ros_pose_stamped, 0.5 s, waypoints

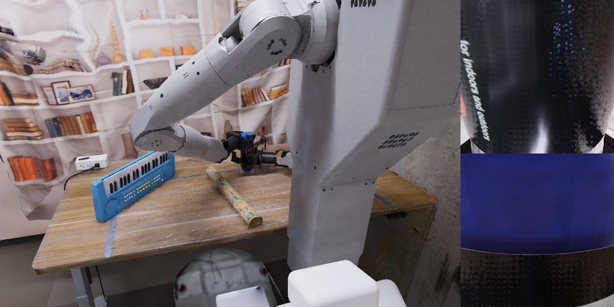R 586 84 78, 42 91 -1, 91 -42 0, 65. L 579 67 186, 56 -82 10, 83 56 0, 69. Camera -706 495 678, 89 -24 -40, -26 -97 0
right_pose: {position: {x: 0.5860, y: 0.0844, z: 0.0784}, orientation: {x: -0.598, y: -0.381, z: -0.594, w: 0.380}}
right_gripper: {position: 0.0649}
left_pose: {position: {x: 0.5788, y: 0.0670, z: 0.1864}, orientation: {x: 0.315, y: 0.593, z: -0.347, w: 0.654}}
left_gripper: {position: 0.0688}

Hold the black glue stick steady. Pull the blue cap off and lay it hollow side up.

right_pose: {position: {x: 0.5844, y: 0.0851, z: 0.0784}, orientation: {x: -0.596, y: -0.384, z: -0.594, w: 0.381}}
right_gripper: {position: 0.0499}
left_pose: {position: {x: 0.5810, y: 0.0701, z: 0.2180}, orientation: {x: 0.314, y: 0.597, z: -0.347, w: 0.652}}
left_gripper: {position: 0.0496}
